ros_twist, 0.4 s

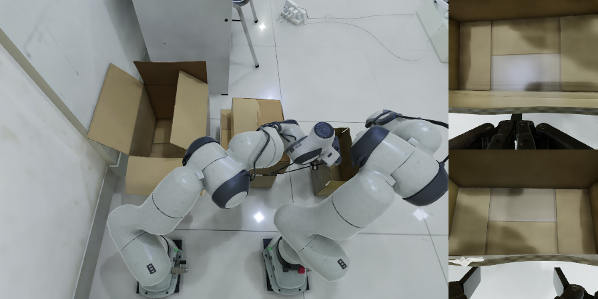R 383 -609 84, 1 35 -93, 100 -4 0, 88. L 391 -425 89, 10 -21 -97, -99 4 -11, 1. Camera -116 20 1165, 47 -3 -88, -2 -100 2

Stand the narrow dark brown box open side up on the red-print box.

right_twist: {linear: {x: -0.001, y: 0.000, z: 0.003}, angular: {x: -0.01, y: 0.00, z: 0.00}}
right_gripper: {position: 0.088}
left_twist: {linear: {x: 0.000, y: 0.000, z: 0.000}, angular: {x: 0.00, y: 0.00, z: 0.00}}
left_gripper: {position: 0.000}
